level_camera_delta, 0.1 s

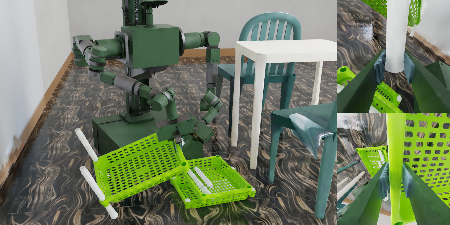R 39 711 1505, 15 95 28, -95 21 -21, 20. L 60 789 1709, -69 50 -53, -72 -33 61, 28. Camera 1111, 0 34 94, 100 0 0

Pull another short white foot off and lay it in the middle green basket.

R501501511500500500480 L518541494521492495472
